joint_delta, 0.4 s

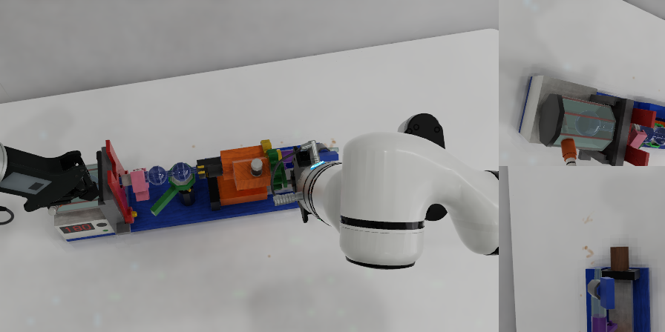R joints 59 107 47 93 -152 88 170, 404 -54 146, 49 1 -87, -87 -1 -49, 14. L joints -47 -66 -50 -64 69 -65 -24, 411 202 183, 13 -48 -87, 23 -83 50, 0. Camera 110 55 785, 45 -7 -89, -15 -99 0

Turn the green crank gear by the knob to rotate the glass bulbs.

R518488523498520509487495
